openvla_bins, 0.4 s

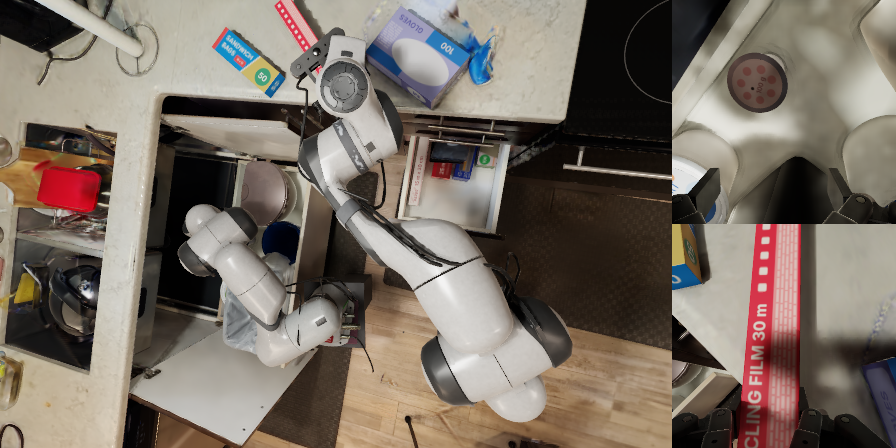R 9 -316 815, 0 -36 93, 81 -55 -21, 44. L -437 95 1585, 30 26 92, 83 -55 -11, 88. Camera 1775, -24 1 -97

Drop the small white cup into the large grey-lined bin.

129 128 135 128 128 128 13 124 128 138 127 128 120 255
